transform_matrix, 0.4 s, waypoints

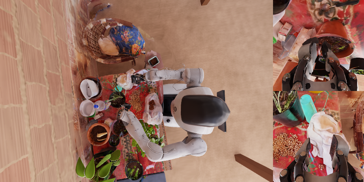R 456 -248 177, 80 11 -59, 14 -99 0, 47. L 541 101 179, 26 10 -96, -89 40 -20, 8. Camera 406 -52 1452, 1 -7 -100, -100 -2 0
right matrix: 0.581 0.140 0.802 0.456 0.086 -0.990 0.110 -0.248 0.809 0.005 -0.587 0.177; gripper: 0.047
left matrix: -0.367 -0.893 0.262 0.541 -0.909 0.404 0.103 0.101 -0.197 -0.200 -0.960 0.179; gripper: 0.008

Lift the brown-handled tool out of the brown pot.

right gripper: 0.030
left matrix: -0.122 -0.985 0.121 0.505 -0.989 0.111 -0.095 0.093 0.080 -0.131 -0.988 0.232; gripper: 0.000
